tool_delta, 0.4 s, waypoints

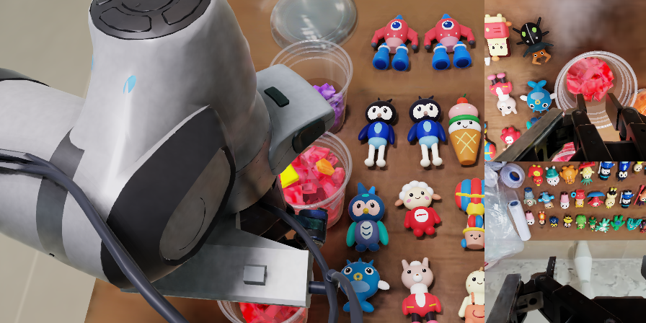R 394 354 283, 8 88 47, -99 2 14, 88. L -119 643 297, -1 100 -3, -99 0 15, 28. Camera 754, -18 83 53, 98 21 0

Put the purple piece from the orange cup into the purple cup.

L452599442501496482512
